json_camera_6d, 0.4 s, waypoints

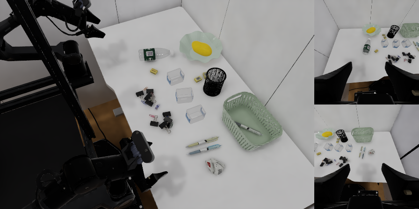R -7 151 652, 70 1 71, 45 77 -46, 86. L -232 -309 954, 72 16 68, 34 78 -53, 86. Camera 883, -1 -54 -84
{"right": {"position": [-0.007, 0.151, 0.652], "rotation": [0.553, -0.641, -0.533, 0.449, 0.767, -0.458], "gripper": 0.086}, "left": {"position": [-0.232, -0.309, 0.954], "rotation": [0.610, -0.612, -0.504, 0.336, 0.775, -0.535], "gripper": 0.086}}

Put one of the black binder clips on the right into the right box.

{"right": {"position": [0.047, 0.075, 0.733], "rotation": [0.771, -0.619, -0.148, 0.541, 0.760, -0.360], "gripper": 0.085}, "left": {"position": [-0.111, -0.243, 0.959], "rotation": [0.887, -0.427, -0.175, 0.236, 0.745, -0.623], "gripper": 0.084}}
